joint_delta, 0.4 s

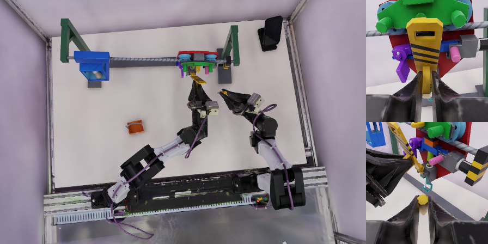R joints 2 76 25 71 -42 13, 348 -172 267, 67 70 26, 72 -69 1, 12. L joints -60 123 75 83 -50 43, 390 -73 280, 93 -7 36, 2 -97 -22, 10. Camera 40 21 1391, 19 -3 -98, -10 -99 1

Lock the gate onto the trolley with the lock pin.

R500500500500500500488 L507497489497512489490
